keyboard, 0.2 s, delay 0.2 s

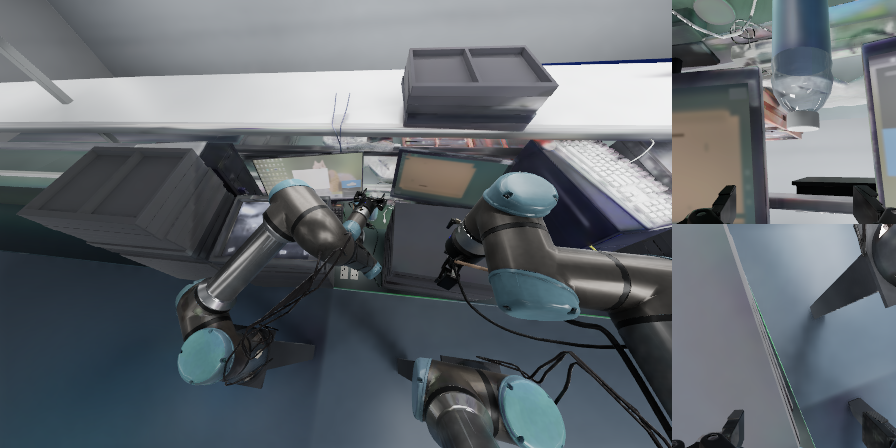R 245 551 188, 0 100 0, -50 0 -87, 88. L 124 760 646, 43 26 86, -90 0 44, 86. Camera 1033, -7 85 53, 100 9 0

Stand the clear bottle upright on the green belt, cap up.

R> x1 L> f1 z2
